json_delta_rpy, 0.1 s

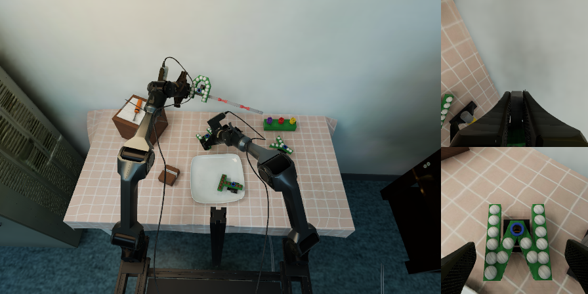R 477 32 69, 51 38 -77, 62 -79 2, 99. L 591 135 257, 67 -29 -68, 63 -25 73, 12. Camera -190 -1 1019, 54 -1 -84, 1 -100 2

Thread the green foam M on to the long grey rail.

{"right": {"position": {"x": 3.1, "y": 2.3, "z": -5.1}, "grip": 1.00}, "left": {"grip": 0.00}}
